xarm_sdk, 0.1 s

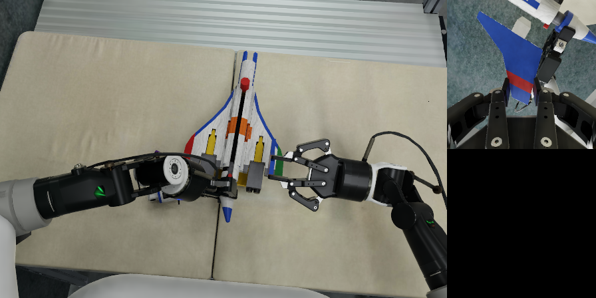R 384 -103 227, 9 100 0, -87 8 -49, 34. L 358 -11 125, 11 -55 -83, 8 84 -54, 36. Camera 98 -28 962, 39 3 -92, 8 -100 0
right.set_servo_cartesian([384.2, -102.8, 226.8, -90.0, 60.5, -5.4])
right.set_gripper_position(325)
left.set_servo_cartesian([357.7, -11.3, 124.5, -146.9, 7.7, 179.7])
left.set_gripper_position(346)

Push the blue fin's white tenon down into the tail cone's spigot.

right.set_servo_cartesian([384.1, -102.7, 226.9, -90.0, 60.4, -5.3])
right.set_gripper_position(0)
left.set_servo_cartesian([356.8, -11.2, 124.4, -146.0, 7.2, 179.7])
left.set_gripper_position(328)
